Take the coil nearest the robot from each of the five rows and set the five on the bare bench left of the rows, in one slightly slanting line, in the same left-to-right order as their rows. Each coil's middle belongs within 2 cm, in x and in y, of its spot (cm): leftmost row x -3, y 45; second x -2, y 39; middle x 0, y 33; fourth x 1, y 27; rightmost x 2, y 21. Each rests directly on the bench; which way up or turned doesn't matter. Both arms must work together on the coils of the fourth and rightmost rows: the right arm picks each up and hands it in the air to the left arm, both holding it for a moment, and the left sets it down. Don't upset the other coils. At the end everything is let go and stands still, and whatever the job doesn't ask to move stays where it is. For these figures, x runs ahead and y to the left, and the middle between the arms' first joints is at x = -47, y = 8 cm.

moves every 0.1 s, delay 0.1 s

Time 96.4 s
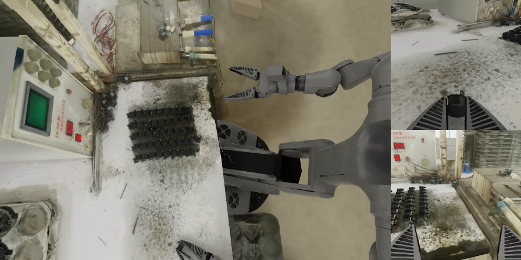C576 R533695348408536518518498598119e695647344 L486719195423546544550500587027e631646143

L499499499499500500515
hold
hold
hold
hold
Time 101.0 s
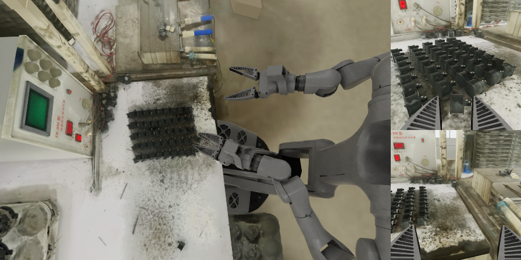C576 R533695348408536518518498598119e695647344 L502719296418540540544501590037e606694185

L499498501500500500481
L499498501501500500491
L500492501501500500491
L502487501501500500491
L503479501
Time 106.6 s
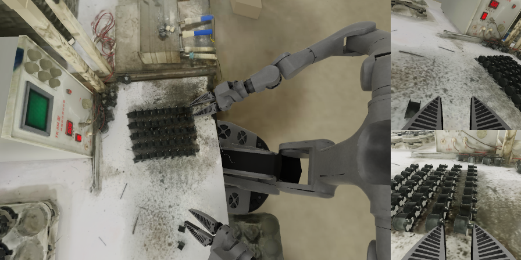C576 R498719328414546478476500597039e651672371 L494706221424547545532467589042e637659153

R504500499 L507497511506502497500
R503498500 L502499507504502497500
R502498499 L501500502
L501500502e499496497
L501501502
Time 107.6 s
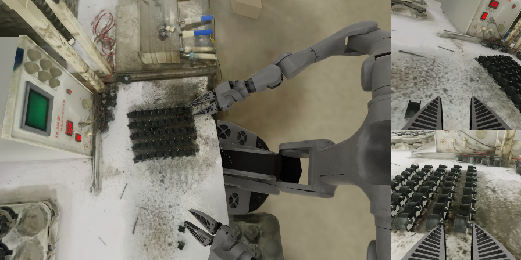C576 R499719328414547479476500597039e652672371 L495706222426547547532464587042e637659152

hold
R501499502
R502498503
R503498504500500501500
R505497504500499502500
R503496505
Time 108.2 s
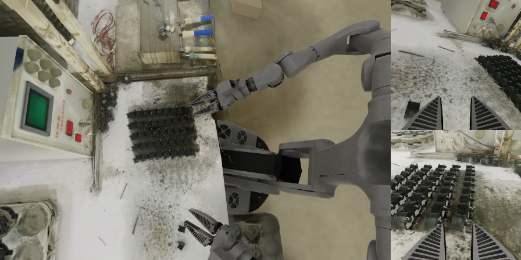C576 R500718329414546478476500597039e653671371 L495706222426547547533464587042e637659152

R503498505
R501498504
R500498502
R499498500
R498497500
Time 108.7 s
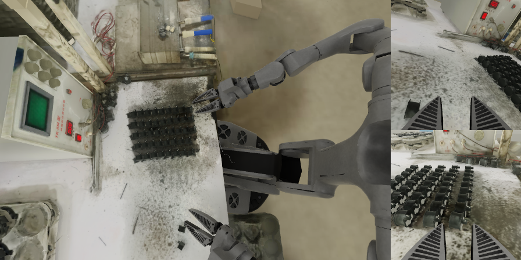C576 R501718331414546478475500597039e656669371 L495706222426547547533464587042e637659152

R498497500
R498498500
R499498500
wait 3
R499500500
R498501500
R495502499
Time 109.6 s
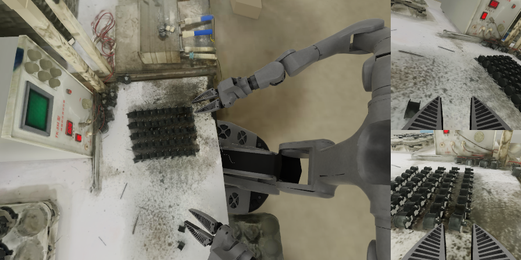C576 R500717330413545478475500597039e655670371 L495706222426547547533464587042e637659152

R493503499
R490503500
R489504501
R490503502
R491503502
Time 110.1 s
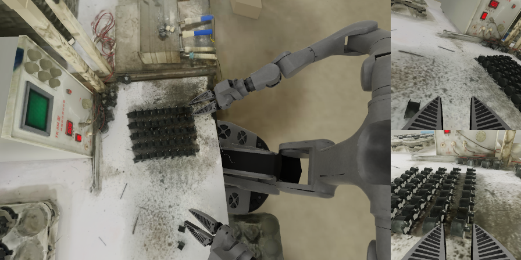C576 R497718329413545478475500597039e652672371 L495706222426547547533464587042e637659152

R494504501
R496503502
R498502502501501500487
R499503502501501500487
R501502502501500500490
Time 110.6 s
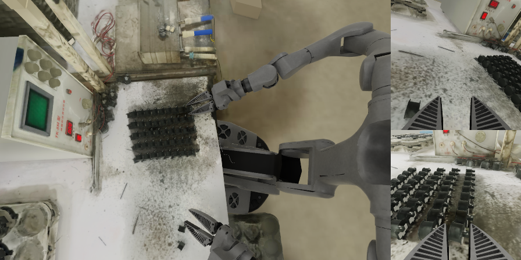C576 R495719329413544478475500597028e649673371 L495706222426547547533464587042e637659152

R502501502
R502501502500500499486
R502500501500500499488
R502494500500500499491
R503490500500500499492
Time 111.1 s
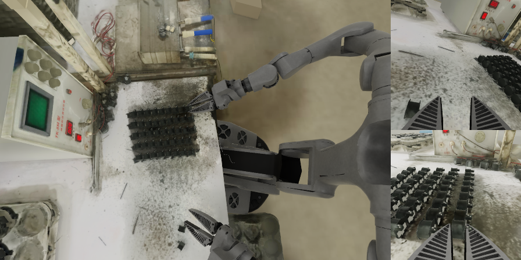C576 R495718329413544479475499597018e650673371 L495706222426547547533464587042e637659152

R504483500500500500492
R506479500
R506482499
R505488498
R504495499
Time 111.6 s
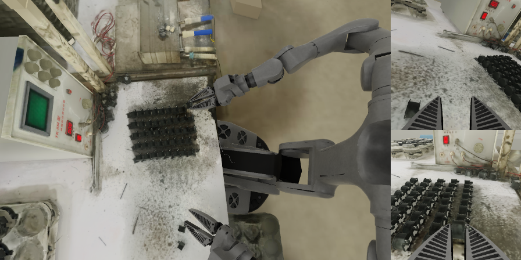C576 R496708330413544479475499597018e650671372 L495706222426547547533464587042e637659152

R503500499
R502503500
R502502500
R502503500
R502503500
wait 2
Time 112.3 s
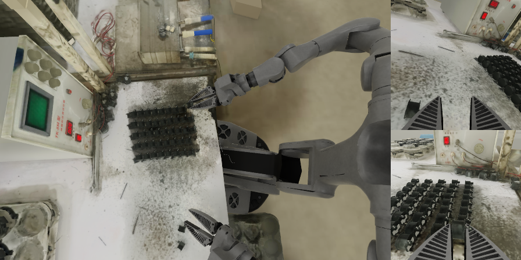C576 R496707329413544478475499597018e651670373 L495706222426547547533464587042e637659152

hold
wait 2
R500498493499498501490 L501499505503501498500
R501496487498496503490 L502498510505503496500
R502491472496492507490 L503495520511506492500
R504490461494488510490 L504493529517508488500
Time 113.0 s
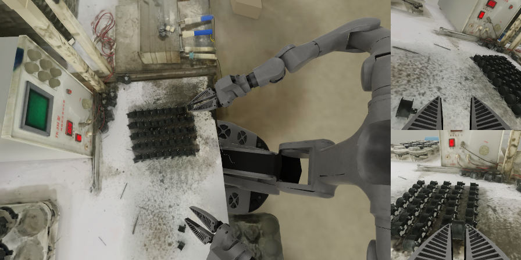C576 R497706325413541474471500596018e651670372 L496705226429547553533456584042e634660151

R506486450493484512490 L504490536522510485500
R506483445492482514490 L505488542525512483500
R505480442492482515490 L505487543526513482500
R502478444492482516490 L504486542526513482500
R501478450493484515490 L503486541526513482500
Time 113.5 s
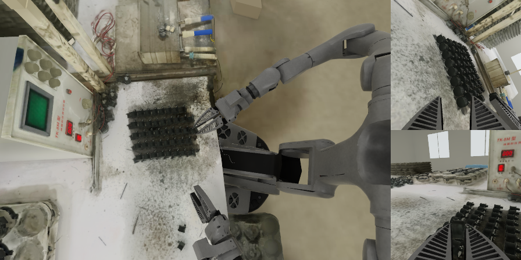C576 R502701297419518444443504582018e652674368 L501701248456535583526417549042e614662148

R499478458493486514490 L502484541526512483500
R499483470495490511490 L500484536523510485500e448503507
R497487482497494508490 L499484532521509487500e452504510
R498492491499497504490 L497487519514506492500
R499496496 L496488512510504496500
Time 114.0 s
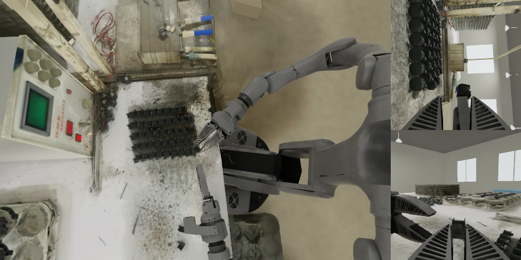C576 R502695281430500429429500570018e645683362 L504697267479507598503400507042e590665151

R500498498 L499491507505503498500
R501499498 L500496503e493496499
R501499498 L500497501e497494497
R501499498 L499498500
L499496500
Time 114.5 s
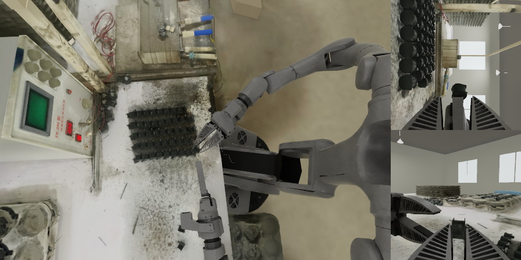C576 R502694281430500428428500570018e644683362 L504695270483501598500400501042e585665152

L499497500
L499498500
L500498501
hold
hold
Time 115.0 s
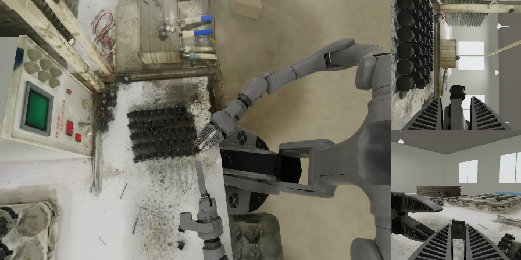C576 R502694280430499428428499570018e644683362 L504694270483501598501400501042e584666153

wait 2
L499500505
L498500510
L497498518
L495497524
L495496524e491503505
L495496521e491502504
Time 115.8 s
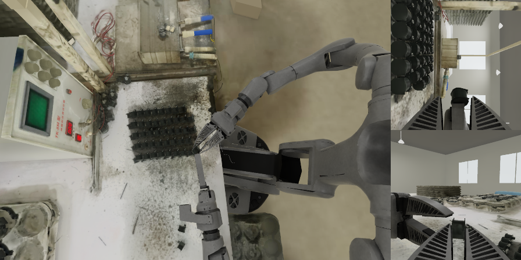C576 R502694280430499428428499570018e644683362 L503694277483501599500400501042e582667155

L495497512
L496497508
L498498504501499501467
L500498502501500501467
L500501500500500500480
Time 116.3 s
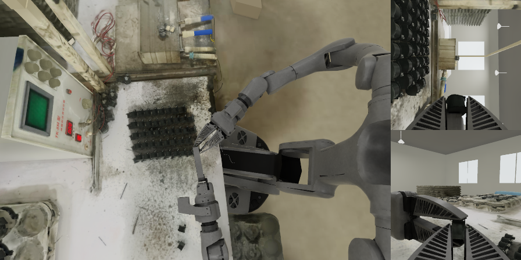C576 R502694280430499428428499570018e644683362 L501693282482500598501400501029e580668156

L500500500500500500480
L501500500500500500480
hold
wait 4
R500500500500500500517
R500500500500500500517
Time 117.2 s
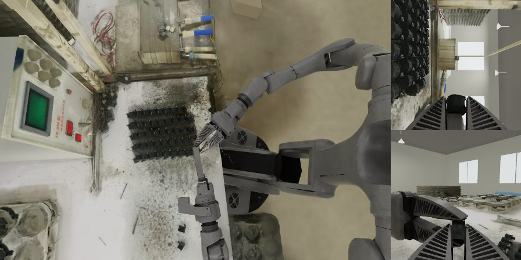C576 R502694280430499428428499570019e644683362 L501693282482500598501400500029e580668156

R500500500500500500514
hold
R503500504 L500500497
R507500508 L501500493
R513502519501502499500 L500502487496500503490
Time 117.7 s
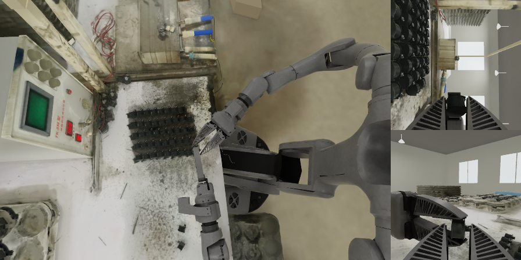C576 R503694281430500428428499570033e645682363 L501693282482500598501400500029e581668155

R517505527501504497500 L499506482492500506490
R515514537504509492500 L497509481485499512490
R512520544506514489500 L494511481481499516490
R508530546508518484500 L491513483478499519490
R504536549509521482500 L489514483476498520490
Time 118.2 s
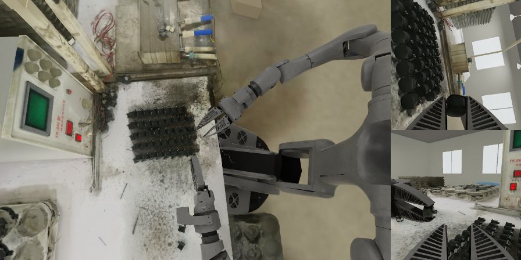C576 R506697300420511442441500581033e656672368 L499696273479518596520405522029e584661150

R503534544509519483505 L489513484475498521490
R503529538508517485505 L490514485475498521490
R502519527505512489500 L489513485475499521490
R501512517503507493500 L489512485476499521490
R500506508502503497500 L488510484476498521490
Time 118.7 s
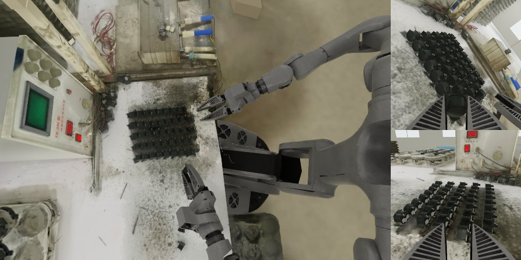C576 R506709320412537469467500594037e662665370 L492702264463547580549437560029e588652145

R500501503 L489510485476498521490
L491513487478499519490
L492515489481499516490
L494520492487499511490
L495522495491500508490
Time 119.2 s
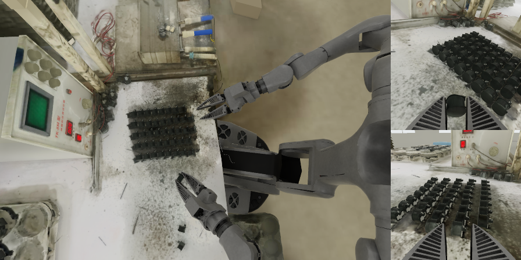C576 R506710321412538471469499595037e662665371 L486710257443558558560481577029e589649143

L497521498496500504490
L498517499
L498511499
L499507499
L498502499500500500515
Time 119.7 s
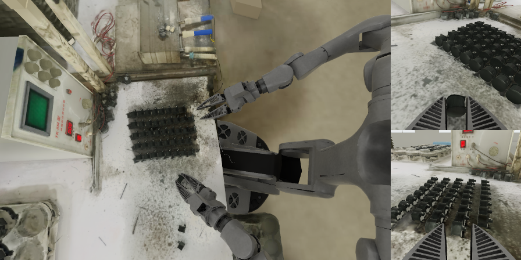C576 R506710321412538471469499595037e662665371 L485718256440558555561489578029e588651144

L498501499500500500515
L498500499500500500514
hold
hold
hold
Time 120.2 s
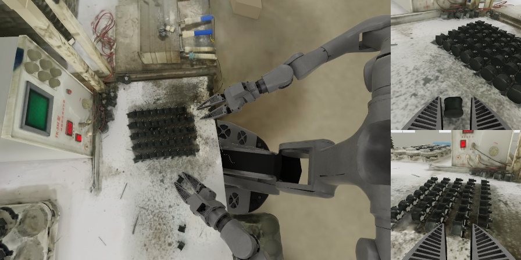C576 R506710321412538472469499595037e661665371 L485719256440558555561488578043e589651144

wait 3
R497503499 L502495499
R495506498 L503491498
R490511497 L508484497501500498500
R485513497 L512479496503500497500
R481511498 L515479500508501492500
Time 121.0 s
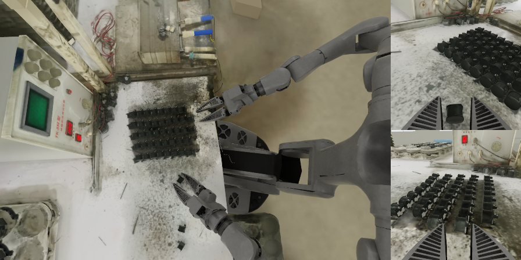C576 R505715319413539471468500595037e659667371 L485712255440557556561487578043e590649143

R480508499 L520483505514502486500
R482504500 L516487507520502481500
R485501500 L515492510524502478500
R490501501 L511491510525501478500
R493501501 L511489511525502477500
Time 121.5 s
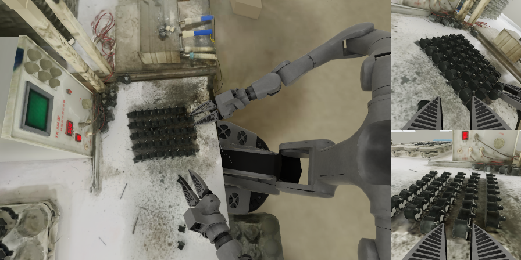C576 R498719317412539471468500595037e653673370 L493703259458550576554446565043e593649142

R496501501500501500487 L511489511526502477500
R498500501500501500487 L508487510526501478500
R500500501500500500490 L509487511526501477500
R502500500 L509486511526502477500
R503500500500500500488 L507487510523502480500
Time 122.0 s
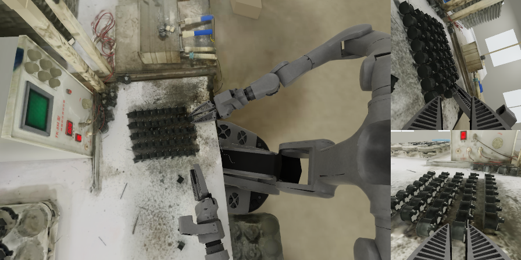C576 R497719318412539472469499595021e652674369 L501698266478523595523407528043e587655146

R502500499500500500489 L506487509521501483500
R501493500500500501491 L504490507515501488500
R501487501500500501492 L503494505510501492500
R503480500500500500492 L501494502505500497500
R504477499 L501497501e498495498
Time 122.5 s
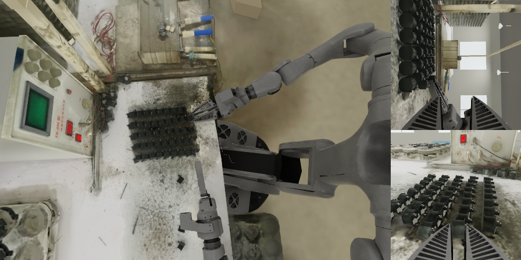C576 R498715318412538472469499595018e653672370 L503695270482502598501400502043e583662151

R504480498 L501498500e497493497
R504485498
R502493498 L500498500
R501499498 L500498501
hold
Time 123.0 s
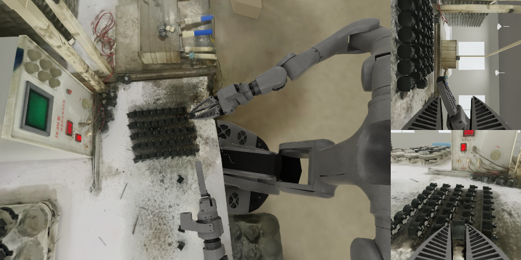C576 R499707318412538472469499595018e653670372 L504694270482501598501400501043e582660150

hold
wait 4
R500497494499498502490
R501495487498495504490
R502489474496490508490
R503486462494486511490
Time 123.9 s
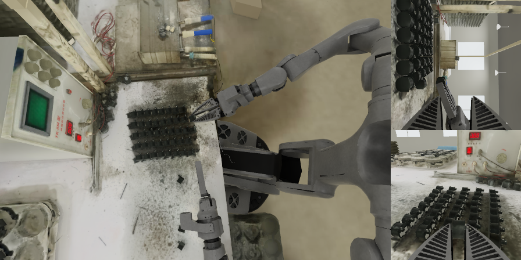C576 R499706313413534466464500593018e653671371 L504694270482500598501400501043e582660150

R503481452491482514490
R502476447490479516490
R500475452492481516490
R497475459493484515490
R496480472495489511490
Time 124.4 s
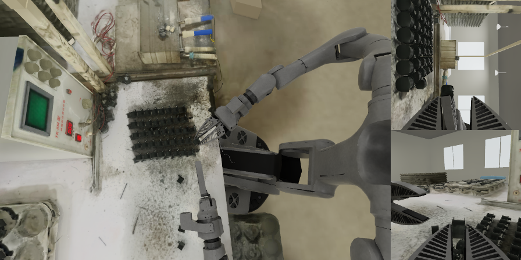C576 R503699287425509435435503576018e649677367 L504694270482501598501400501043e582660150

R496485484497493508490
R498492493499497505490
R498497499
hold
hold
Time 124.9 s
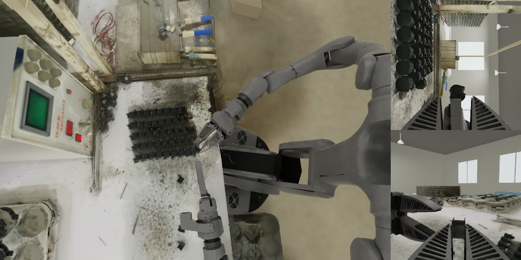C576 R502694281430499428428500570018e644682364 L504694270482501598501400501043e582660150

hold
hold
hold
hold
L499500505
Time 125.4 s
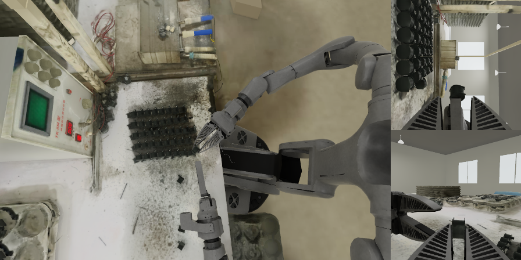C576 R502694281430499428428499570018e644682363 L504694270482501598501400501043e582661150

L498500511
L496497519
L494495524
L494495524
L494495522
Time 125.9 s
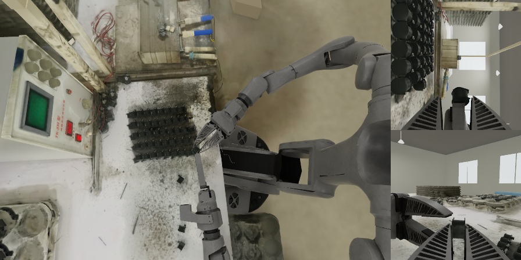C576 R502694281430499428428499570018e644682363 L503695277482501598500400501043e581663152

L495495515
L496495509
L498496504500500500466
L499497501500500500466
L499500500500500501480
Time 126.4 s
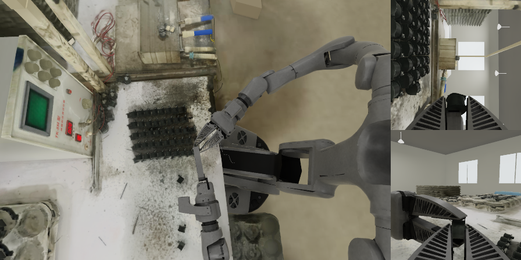C576 R502694281430499428428499570018e644682363 L502693283482501598500400501030e579666155

L499500500500500501480
L499500500500500501480
hold
hold
hold
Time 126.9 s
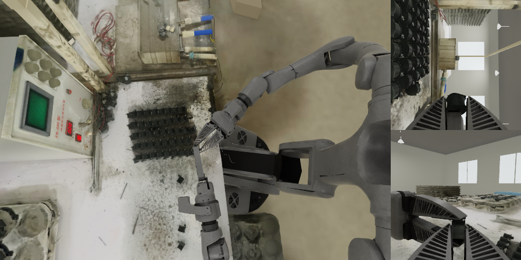C576 R502694281430499428428499570018e644682363 L502693283482500598501400501029e579666155

hold
hold
R500499499500500500517
R500499499500500500517
R500499500500500500514
hold
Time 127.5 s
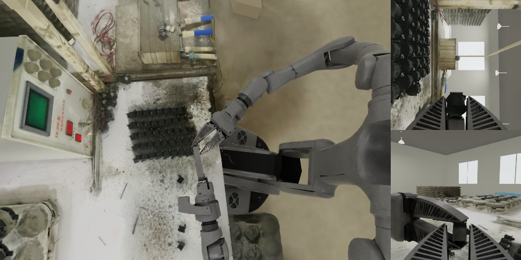C576 R502694280430499428428499570032e644682364 L501694283482501598501400501029e579666155

R504501505 L501499496
R507501509 L501499493
R513503517500502498500 L502504485496500502490
R517506524501505496500 L501507479492499505490
R517515529504512492500 L499509475485499511490
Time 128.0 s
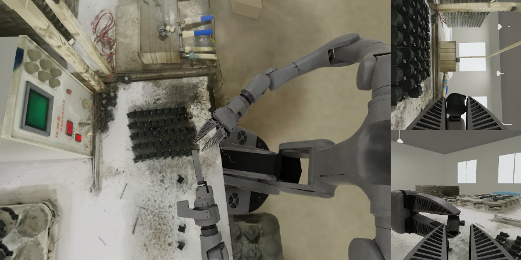C576 R505694286429500430430499571033e648679365 L500693278481503598504400504029e580663153

R515521530506516488500 L495512473480498515490
R512531528507520483507 L493514472477498517490
R508535528508524481507 L493517473475497518490
R506531524508522483507 L492517473474497519490
R504524521507519486500 L495518474475498519490
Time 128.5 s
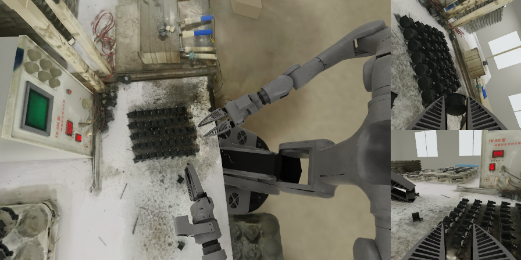C576 R508704302412525459458501591039e661669368 L494697264471531590532414540029e587650144

R502516515505514490500 L495517474475498519490
R500508509503509494500 L494517475475497518490
R499503505501504498500 L494516476475497518490
L494514476476497519490
L495516479479498517490
